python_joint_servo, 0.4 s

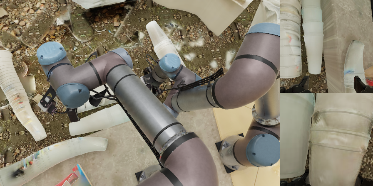R joints -49 -129 -128 -9 96 127, 431 37 30, -1 11 -99, 100 8 0, 80. L joints 102 -81 110 -97 -88 -73, 364 412 289, -37 -3 -93, -93 9 37, 87. Camera 157 393 1251, 20 -24 -95, -33 -93 16
right.servo_j([-0.863, -2.258, -2.229, -0.151, 1.669, 2.213])
right.gripper.move(0.080)
left.servo_j([1.777, -1.418, 1.928, -1.698, -1.534, -1.277])
left.gripper.move(0.087)

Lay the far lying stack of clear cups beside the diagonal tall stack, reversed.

right.servo_j([-0.862, -2.220, -2.238, -0.181, 1.669, 2.214])
right.gripper.move(0.088)
